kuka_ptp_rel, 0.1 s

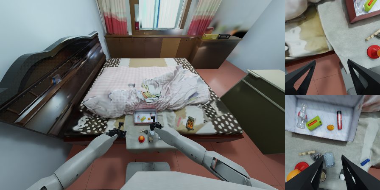R joints -15 -28 58 86 -68 -32 -43, 488 -54 108, 45 8 -89, 20 -98 1, 48. L joints -3 48 -38 -95 58 39 -20, 417 285 106, 36 -10 -93, -26 -97 0, 89. Torso joints -297. Base. Camera 160 58 991, 66 0 -75, 0 -100 -1

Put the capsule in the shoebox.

R: PTP_REL {A1 1.66, A2 -0.98, A3 -0.41, A4 2.28, A5 -0.05, A6 1.17, A7 -1.38}
R: GRIP(48.9)
L: GRIP(90.0)
